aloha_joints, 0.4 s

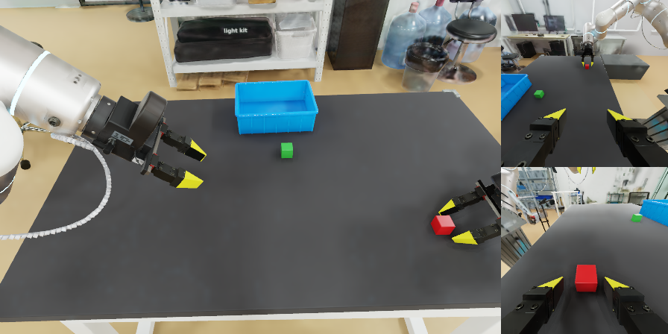R joints -29 -25 20 104 -4 37 -98, 561 -396 21, 1 77 -64, 100 -1 0, 59. L joints 33 -29 -34 114 17 47 79, 573 126 203, -1 -77 -64, -100 1 0, 60. Camera 172 24 602, 70 1 -71, -2 -100 -3
[0.579, -0.513, -0.600, 1.982, 0.298, 0.815, 1.384, 0.71, -0.502, -0.441, 0.343, 1.817, -0.070, 0.653, -1.703, 0.70]

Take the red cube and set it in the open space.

[0.579, -0.513, -0.600, 1.982, 0.298, 0.815, 1.384, 0.71, -0.500, -0.395, 0.351, 1.784, -0.052, 0.574, -1.701, 0.71]
